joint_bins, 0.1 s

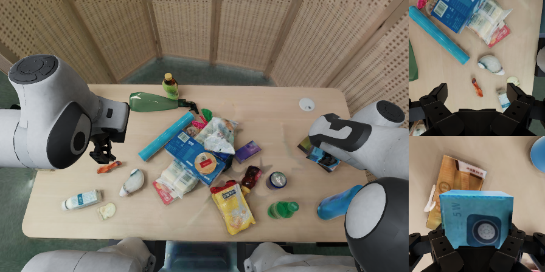R joints 11 4 -39 -148 5 151 37, 396 -458 114, 0 -1 -100, -92 40 0, 70. L joints -1 -41 1 -153 1 112 45, 330 252 324, 0 0 -100, -100 0 0, 85. Camera 119 -13 920, 37 2 -93, 4 -100 0

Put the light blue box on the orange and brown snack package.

127 131 129 131 133 128 134 90 128 128 128 128 128 128 128 255
